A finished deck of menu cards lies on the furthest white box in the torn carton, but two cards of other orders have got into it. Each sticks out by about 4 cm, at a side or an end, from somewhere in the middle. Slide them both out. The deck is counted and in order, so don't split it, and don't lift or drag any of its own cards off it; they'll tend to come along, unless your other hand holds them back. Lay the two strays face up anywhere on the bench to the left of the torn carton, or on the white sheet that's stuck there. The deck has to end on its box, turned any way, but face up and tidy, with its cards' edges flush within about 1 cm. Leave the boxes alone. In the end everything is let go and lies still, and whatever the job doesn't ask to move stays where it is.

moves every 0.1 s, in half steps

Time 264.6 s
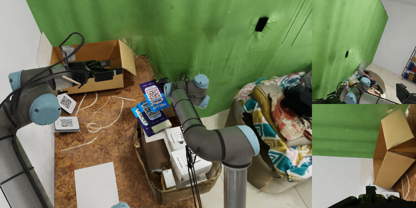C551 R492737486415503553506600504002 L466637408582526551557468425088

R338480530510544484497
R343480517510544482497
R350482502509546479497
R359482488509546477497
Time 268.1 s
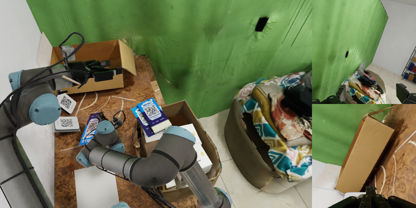C551 R415777453458525587545589496002 L466637408582526551557468425088

R417678394491494494497
R447624425493496494497
R468582452
R484548472
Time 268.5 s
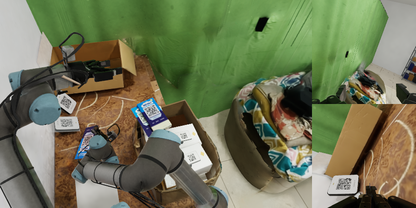C551 R407793443457528586547588494002 L466637408582526551557468425088

R493526486
R497516493
R501510496
R500508498
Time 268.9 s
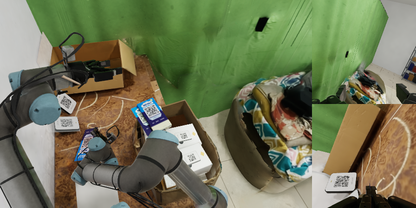C551 R406795441457529585547588494002 L466637408582526551557468425088

R502504500
R502502500
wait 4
R500508502
R500520502
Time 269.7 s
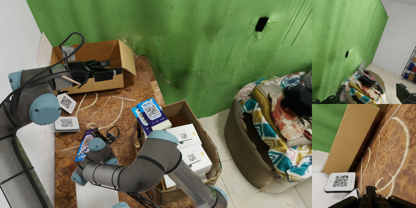C551 R406796441457529585547588494002 L466637408582526551557468425088

R500528500
R500534500
R500534500
R500532500
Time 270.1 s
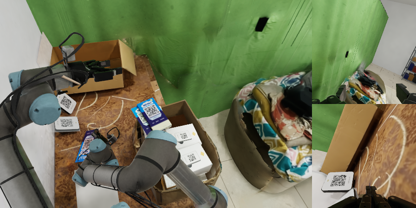C551 R406799441457529585547588494002 L466637408582526551557468425088

R500528500
R500526500
R500522500
R500518500
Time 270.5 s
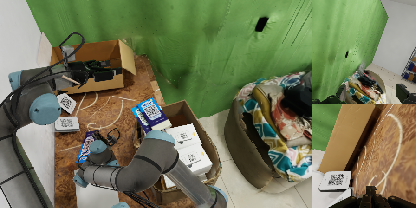C551 R406802441457529585547588494002 L466637408582526551557468425088

R500512500
R500508500
R500508500500500490521
R502510498499500477521
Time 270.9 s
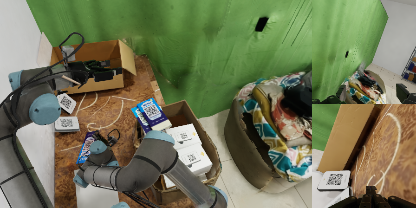C551 R407804441457530585548587494002 L466637408582526551557468425088

R502510498498500471521
R502508498497500469521
R507506497497500477508
R513502499497500485500
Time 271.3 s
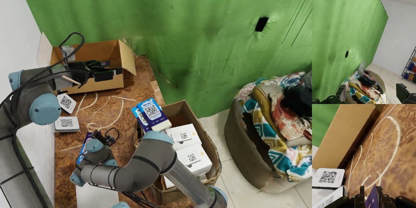C551 R407805441461536585558581493023 L466637408582526551557468425088

R523500497498500491500
R533498497
R533494499
R539492498
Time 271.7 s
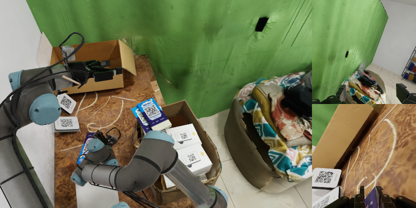C551 R411806441462537585560579492023 L466637408582526551557468425088

R539490498
R537490498
R537488498
R537486498
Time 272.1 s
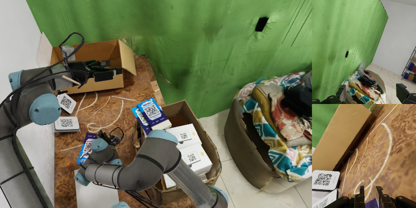C551 R415805441462538585561579492023 L466637408582526551557468425088

R531476499
R525466499
R516464500
R510458500502500500540
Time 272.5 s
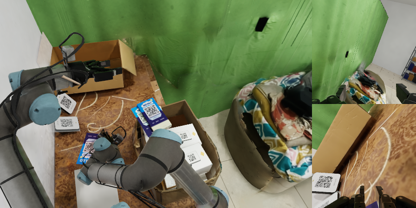C551 R418802441462537585560579492023 L466637408582526551557468425088

R506454499502500500540
R504450501500500500540
R504448501500500500540
R502448500500500500540
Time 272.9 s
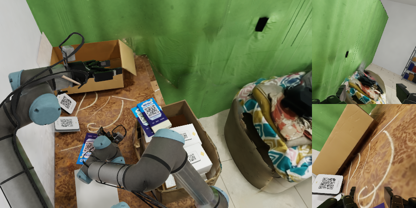C551 R419797441462537585561579492058 L466637408582526551557468425088

R500456500500500502533
R500468500500500502524
R500480502500500502524
R498486502500500502510
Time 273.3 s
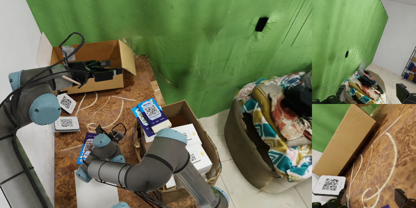C551 R419794440462537585560579492086 L466637408582526551557468425088

R498490502
R498492502
R498494500
R500498500
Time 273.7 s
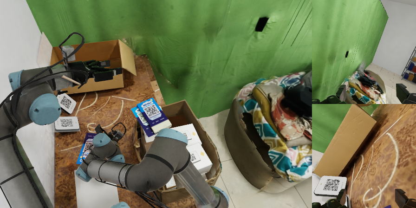C551 R419792441462537584560580492087 L466637408582526551557468425088

hold
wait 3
R501494504504502501500
R500472518509506506500
R502436537515516514500
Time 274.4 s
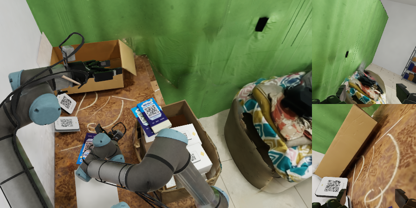C551 R419791441462536585559580493087 L466637408582526551557468425088

R505390561525526524500
R515340581535538536500
R531296593541550546500
R550262597547562557500
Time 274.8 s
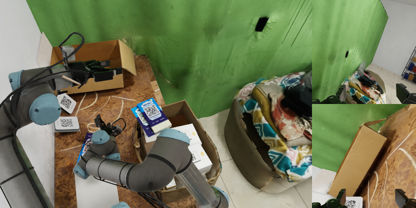C551 R421774450471519594547588496087 L466637408582526551557468425088

R547308574536550549500
R567296566537558557500
R588288554535564567500
R615272544534576579500
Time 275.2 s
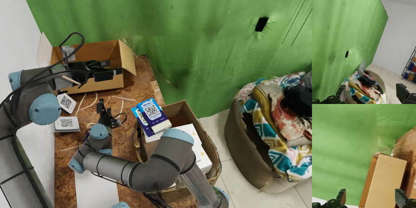C551 R428749459493499600524597503087 L466637408582526551557468425088

R598320530526560567500
R614328515522566576500
R621342500519568584500
R630352485514574597500
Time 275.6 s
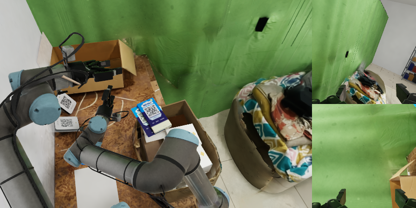C551 R442726462524491597494599511087 L466637408582526551557468425088

R629368471509574608500
R615394460501572615500
R593420451497564616500
R565442447491556615500
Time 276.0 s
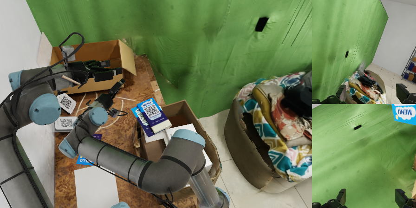C551 R457712458553507585455587521087 L466637408582526551557468425088

R536460447489546608500
R513470452487536597500
R495478456487526585500
R485482464489518569500
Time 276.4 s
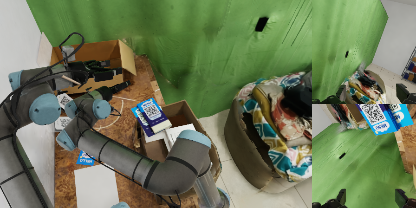C551 R460708452558534574427563528087 L466637408582526551557468425088

R485486474493512550500
R487490485495508532500
R492492492498504518500
R495496495498502510500
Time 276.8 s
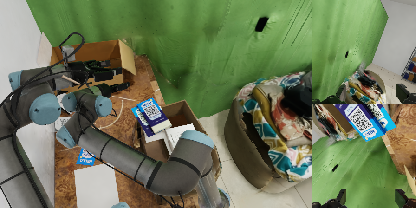C551 R458707450554545571419551529087 L466637408582526551557468425088

R498496498
hold
hold
hold
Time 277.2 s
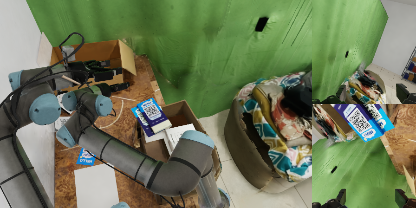C551 R458706449554546570418550529087 L466637408582526551557468425088

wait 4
R508508502500502502500
R530524504496510509500
R560550507490520518500
R597582507481534533500
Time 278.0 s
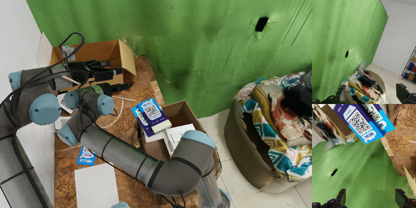C551 R461708450555549568418548531087 L466637408582526551557468425088

R628610503474546545500
R652632498469558557500
R662646490467568568500
R662652482465574576500
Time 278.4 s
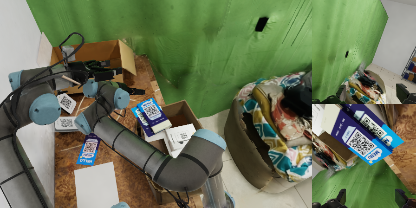C551 R479723450554569548417534545087 L466637408582526551557468425088

R653648474464578582500
R638638469465580585500
R620620467469578585500
R599600466472576582500
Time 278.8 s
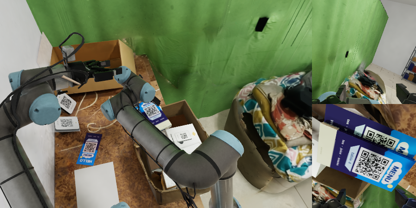C551 R496740447538590521428515568087 L466637408582526551557468425088

R580578470477568577500
R563558475481560568500
R547540482484548556500
R534526487489536541500
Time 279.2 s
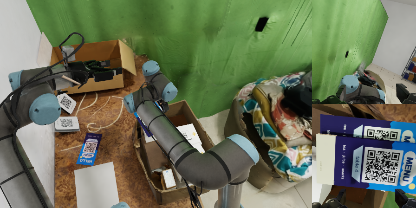C551 R505748444513599506445503584087 L466637408582526551557468425088

R520516492492524527500
R511510496497514516500
R505506497498508508500
R502504498
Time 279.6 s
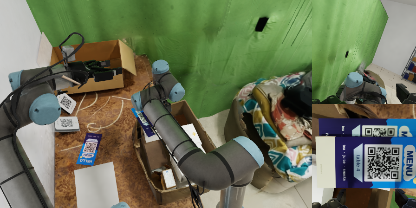C551 R507749443505600503451500587087 L466637408582526551557468425088

hold
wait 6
L498510508497502495500
L499538531490502479500
L497582563483502457500
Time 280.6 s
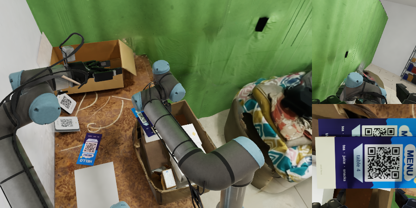C551 R507750443505600503452500588087 L465638409583524551556465425088

L493640599470498430500
L487704632459492407500
L488676610464490422500
L484728621454480412500
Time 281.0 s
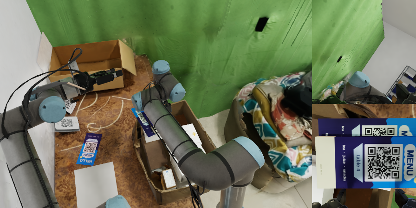C551 R507750443505600503452500588087 L464657422587504550542440432088

L487678587465484437500
L481742596453472426500
L484692572463478445500
L482764574449466436500
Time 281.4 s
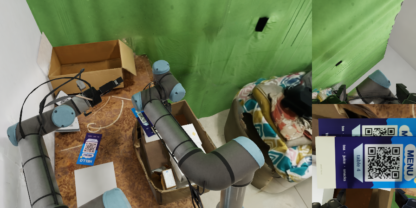C551 R507750443505600503452500588087 L463682433581489558527419447088

L487708552459472452500
L486778544446462447500
L492718529457470462500
L493774513445462459500
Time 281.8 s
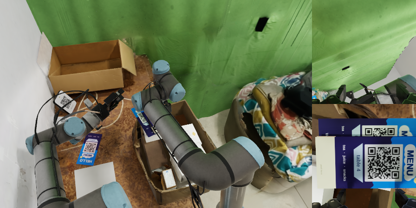C551 R507750443505600503452500588087 L461710439569485571514407467088

L497712503457472470500
L499746485449466470500
L502746472448468474500
L503716466454472478500
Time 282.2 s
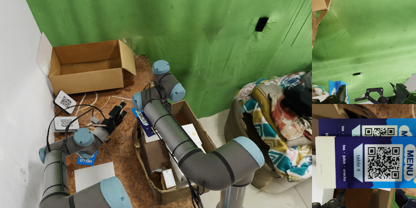C551 R507750443505600503452500588087 L460738438557493582505401488088

L504658470467480484500
L503600478479488491500
L503556486489494495500
L501528494494496499500
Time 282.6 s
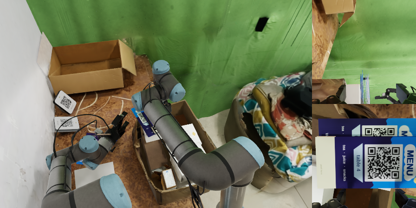C551 R507750443505600503452500588087 L461753435551499586500400499088

L503516497
L502508498
L502506500
hold
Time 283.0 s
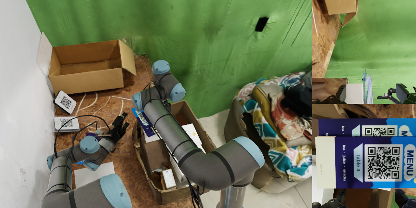C551 R507750443505600503452500588087 L461754435550500586500400500088

hold
hold
hold
hold
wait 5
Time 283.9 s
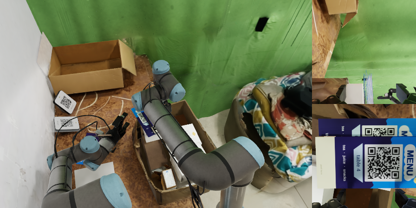C551 R507750443505600503452500588087 L461755435551500586500400500088

R498506500 L504502509500500500479
R498514498 L510506519500500500479
R498514498 L510506519500500500479
R498518498 L515508526
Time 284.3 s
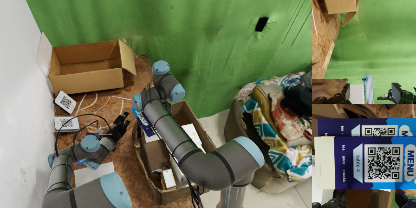C551 R507751443505600503452500588087 L462755437551500586500400500071

R498520498 L518510531500500500470
R498520498 L521508535500500500460
R498522498 L522508538500500500460
R498520498 L524506540500500500460
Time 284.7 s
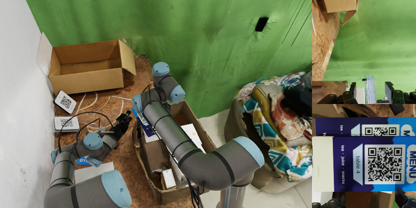C551 R507753443504600503452500588087 L464756441551500586501400500047

R498520498 L526504542500500500470
R498516498 L521504535498500500485
R500516498 L521504535
R500514500 L521504535
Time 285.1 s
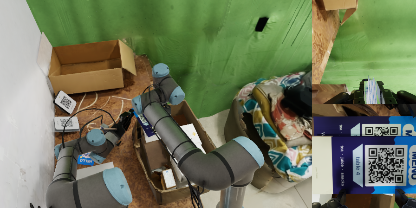C551 R507754443504600503452500588087 L467756445551500586500400500025

R500512500 L518502529
R500512500 L517502526
R500510500 L514502521
R500508498 L512502519
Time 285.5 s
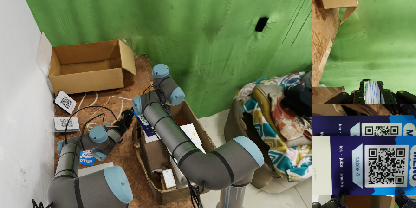C551 R507755443504600503452500588087 L469756449551500586500400500025

R500508498 L509502514
R500506498 L506504510500500500476
R500504500 L505504507500500500475
L503504505500500500476
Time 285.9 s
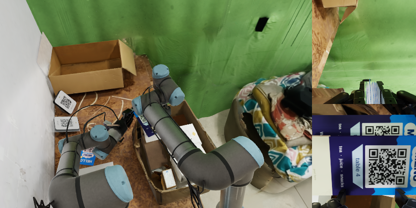C551 R507756443505600503452500588087 L470756450551500586500400500018

hold
L502502502500500500488
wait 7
L489500494
L478500487
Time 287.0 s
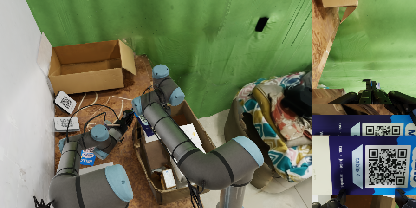C551 R507756443505600503452500588087 L470756450551500586500400500003

L469500481
L460498477500502500497
L456496476
L456496476500504500497
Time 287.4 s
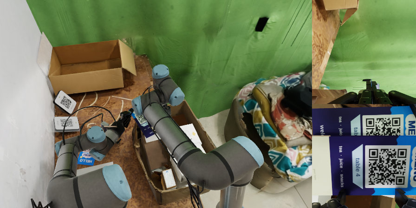C551 R507756443505600503452500588087 L466757448552500586500400500003

L456496476500506500497
L457496474500508500497
L457496474500510500497
L457496474500510500497
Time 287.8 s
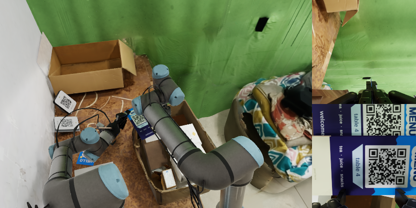C551 R507756443505600503452500588087 L460757445554500584500400500003

L457496474500512500497
L457496474500512500497
R500492500 L460492477502510500497
R500484500 L462486479502508500497
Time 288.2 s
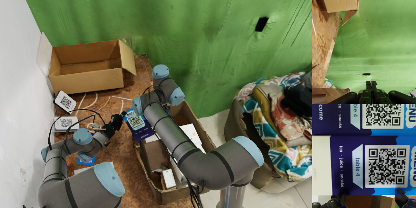C551 R507756443505600503452500588087 L456756442558500581500400500003

R500476500 L471476483
R500470500 L478466489
R500466500 L484456490
R500464500 L487450493
